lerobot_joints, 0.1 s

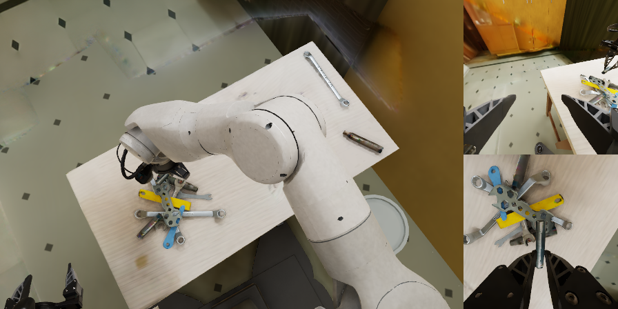R joints 20 -90 -60 -71 62 13 46, 470 -49 84, -1 0 -100, 93 37 0, 14. L joints 116 -80 -123 -135 5 49 -50, 363 298 168, 81 -22 -55, -28 -96 -3, 82. Camera 158 -44 972, 28 -17 -95, -53 -85 0
{"right_j1.pos": 20.0, "right_j2.pos": -89.7, "right_j3.pos": -59.7, "right_j4.pos": -70.9, "right_j5.pos": 62.1, "right_j6.pos": 13.1, "right_j7.pos": 46.4, "right_grip.pos": 17, "left_j1.pos": 116.1, "left_j2.pos": -80.2, "left_j3.pos": -123.3, "left_j4.pos": -135.1, "left_j5.pos": 5.2, "left_j6.pos": 48.6, "left_j7.pos": -49.7, "left_grip.pos": 100}

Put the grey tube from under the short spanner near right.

{"right_j1.pos": 25.3, "right_j2.pos": -81.6, "right_j3.pos": -61.8, "right_j4.pos": -80.9, "right_j5.pos": 63.6, "right_j6.pos": 15.8, "right_j7.pos": 42.6, "right_grip.pos": 0, "left_j1.pos": 116.1, "left_j2.pos": -80.2, "left_j3.pos": -123.3, "left_j4.pos": -135.1, "left_j5.pos": 5.2, "left_j6.pos": 48.6, "left_j7.pos": -49.7, "left_grip.pos": 100}
